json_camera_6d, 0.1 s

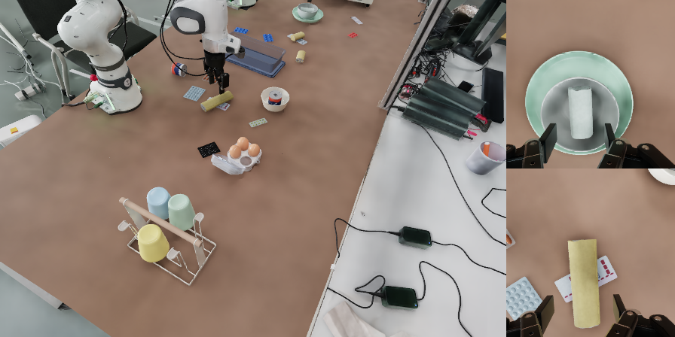R -147 -327 1165, -5 58 82, 61 67 -43, 70. L 319 -960 1630, -5 58 82, -16 80 -58, 57. Camera 848, 4 -59 -81
{"right": {"position": [-0.147, -0.327, 1.165], "rotation": [0.793, -0.473, 0.384, 0.607, 0.667, -0.432], "gripper": 0.070}, "left": {"position": [0.319, -0.960, 1.630], "rotation": [0.985, 0.165, -0.052, -0.165, 0.801, -0.576], "gripper": 0.057}}

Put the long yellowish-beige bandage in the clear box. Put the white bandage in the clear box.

{"right": {"position": [-0.147, -0.320, 1.172], "rotation": [0.789, -0.475, 0.389, 0.612, 0.656, -0.441], "gripper": 0.070}, "left": {"position": [0.319, -0.959, 1.634], "rotation": [0.988, 0.145, -0.048, -0.146, 0.800, -0.583], "gripper": 0.057}}
